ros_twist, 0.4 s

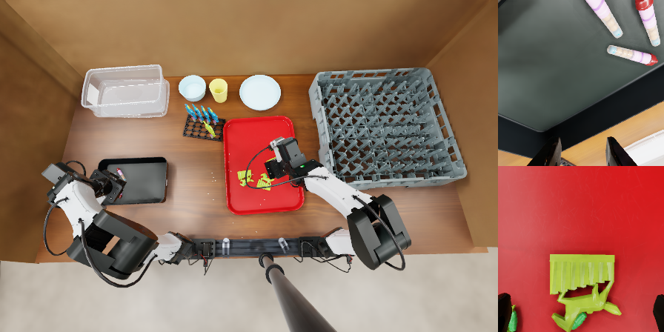R 313 -90 59, 44 20 -88, 42 -91 0, 87. L 232 480 115, 39 -2 -92, 53 82 21, 29. Camera 29 30 895, 31 -1 -95, -2 -100 0

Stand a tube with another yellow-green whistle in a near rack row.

right_twist: {linear: {x: 0.000, y: 0.000, z: 0.000}, angular: {x: 0.00, y: 0.00, z: 0.00}}
right_gripper: {position: 0.087}
left_twist: {linear: {x: -0.006, y: 0.043, z: -0.023}, angular: {x: -0.31, y: 0.15, z: 0.62}}
left_gripper: {position: 0.031}
